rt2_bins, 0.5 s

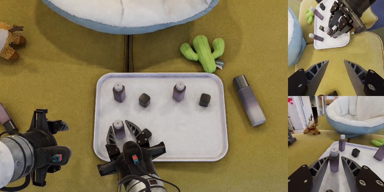R 452 -45 29, 91 29 -31, 31 -95 1, 36. L 421 75 71, 44 -35 -83, -86 9 -50, 43. Camera 117 -82 895, 44 -2 -90, -5 -100 0

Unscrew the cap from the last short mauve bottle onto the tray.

0 109 119 149 127 126 133 143 134 166 131 186 126 88 128
